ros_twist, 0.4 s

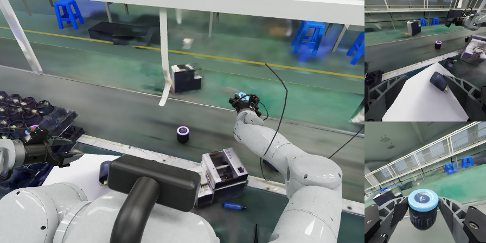R 763 -107 168, 98 15 -16, 8 -92 -39, 58. L 257 403 206, 74 -33 -58, -39 -92 2, 79. Camera -87 -88 774, 70 22 -68, 31 -95 0

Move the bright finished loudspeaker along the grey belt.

right_twist: {linear: {x: -0.165, y: 0.102, z: -0.099}, angular: {x: -0.60, y: -0.33, z: 1.03}}
right_gripper: {position: 0.017}
left_twist: {linear: {x: 0.000, y: 0.000, z: 0.000}, angular: {x: 0.00, y: 0.00, z: 0.00}}
left_gripper: {position: 0.079}
